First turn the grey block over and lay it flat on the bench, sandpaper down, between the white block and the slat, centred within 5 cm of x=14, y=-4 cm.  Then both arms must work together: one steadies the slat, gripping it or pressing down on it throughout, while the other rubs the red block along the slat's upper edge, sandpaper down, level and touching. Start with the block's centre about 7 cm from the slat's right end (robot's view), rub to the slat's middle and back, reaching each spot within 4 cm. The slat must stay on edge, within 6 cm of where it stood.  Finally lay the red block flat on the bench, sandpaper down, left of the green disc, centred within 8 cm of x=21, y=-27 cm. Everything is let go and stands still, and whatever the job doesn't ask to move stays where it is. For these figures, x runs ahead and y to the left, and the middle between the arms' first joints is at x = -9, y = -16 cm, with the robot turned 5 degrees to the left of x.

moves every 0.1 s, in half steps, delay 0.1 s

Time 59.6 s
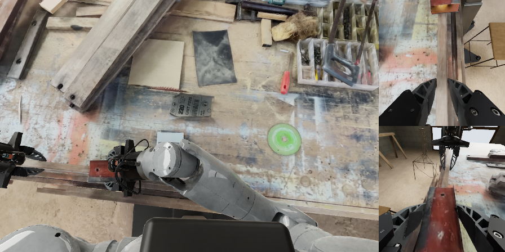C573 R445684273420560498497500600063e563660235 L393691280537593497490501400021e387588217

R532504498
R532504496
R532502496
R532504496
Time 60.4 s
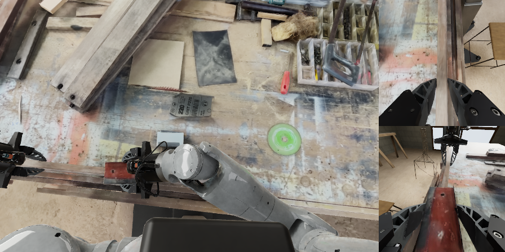C573 R456684272420560498497500600063e573659231 L393691280537593497490501400021e387588217

R532504496e521496477
R532504496
R532504498
R532504496
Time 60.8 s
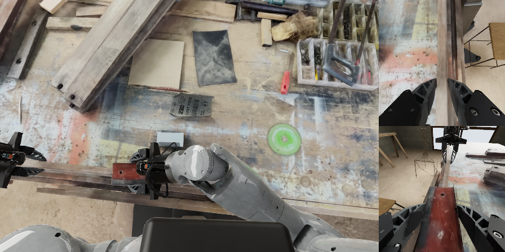C573 R462684271420559498497500600063e577658228 L393691280537593497490501400021e387588217

R532504496
R528504496
R528504498
R532504498
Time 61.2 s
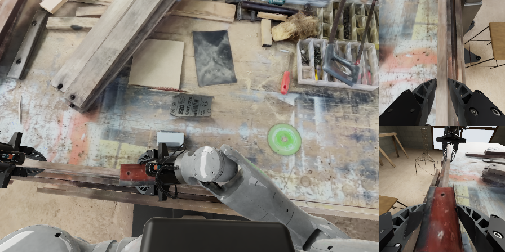C573 R468684271420559498497500600063e582657226 L393691280537593497490501400021e387588217

R534504496
R532504496
R532504496
R532504496
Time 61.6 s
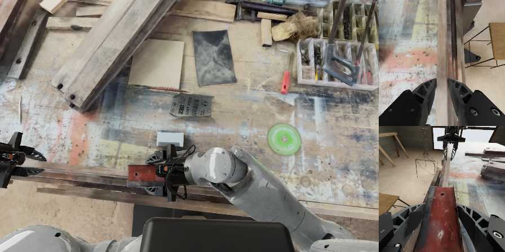C573 R474684270420559498497500600063e587655224 L393691280537593497490501400021e387588217

R532504496
R528504498
R528504498
R532504496
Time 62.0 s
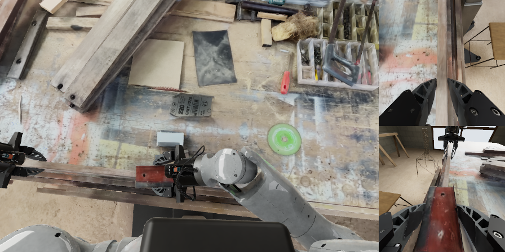C573 R479684270420559498497500600063e591652222 L393691280537593497490501400021e387588217

R534504496
R532504496
R532504496
R532504496
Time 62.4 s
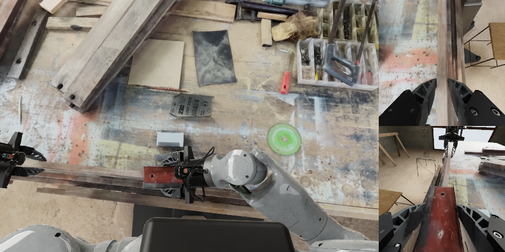C573 R485684269420559498497500600063e596650219 L393691280537593497490501400021e387588217

R532504496
R528504498
R530504498
R532502496
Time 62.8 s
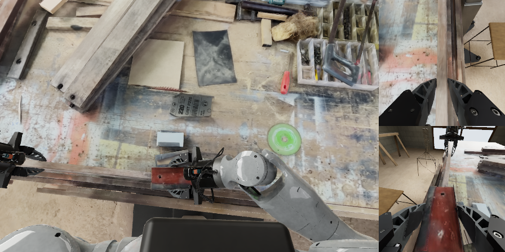C573 R490684268419559498497500600063e600646217 L393691280537593497490501400021e387588217

R532504496
R532504496
R532504496
R532504496
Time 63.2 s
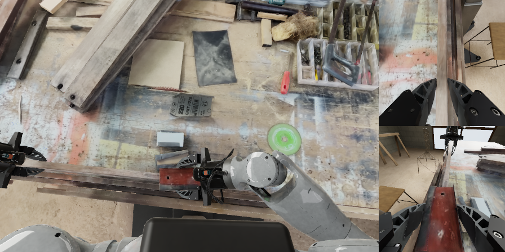C573 R496684268419559498497500600063e604643215 L393691280537593497490501400021e387588217

R532504496
R530504498
R530504498
R530504498e513482483
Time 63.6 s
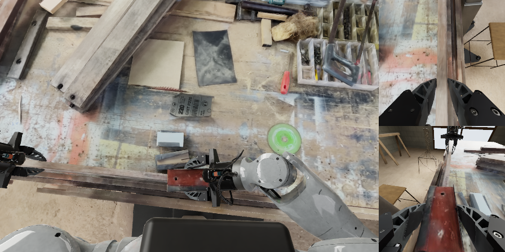C573 R502684267419559498497500600063e608639213 L393691280537593497490501400021e387588217

R532504496e513480483
R532502496
R532504496
R532504496
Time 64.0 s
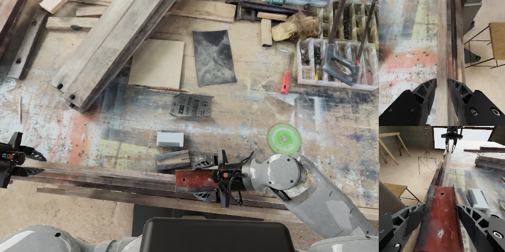C573 R508684266420559498497500600063e611635210 L393691280537593497490501400021e387588217

R532504496
R528504498
R528504498
R532504498
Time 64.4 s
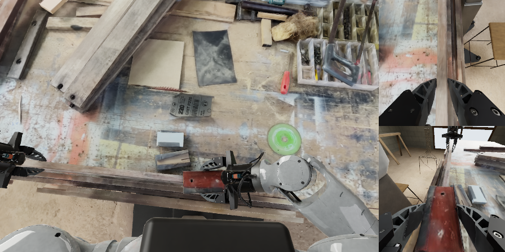C573 R513684266419559498497500600063e615630209 L393691280537593497490501400021e387588217

R534504496
R532504496
R532504496
R532504498
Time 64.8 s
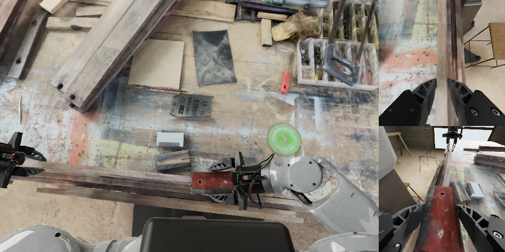C573 R519684265419559498497500600063e618625207 L393691280537593497490501400021e387588217

R534504498
R528504498
R524504497
R522504497
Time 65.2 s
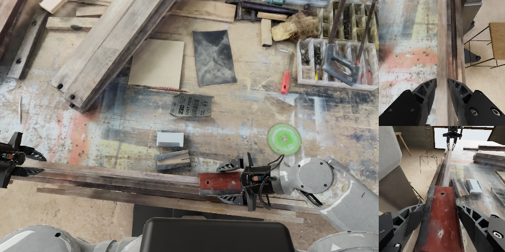C573 R524684265420559498497500600063e620620206 L393691280537593497490501400021e387588217

R516494499
R508484500
R504460528
R503440554
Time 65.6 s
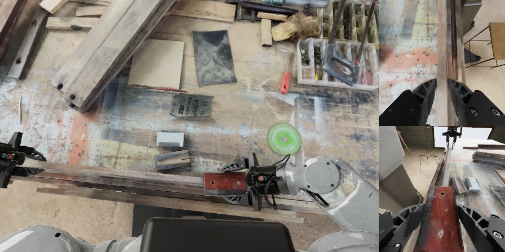C573 R527682266420560497498502600063e621618207 L393691280537593497490501400021e387588217

R504456546
R499482520
R498496500
R498496500
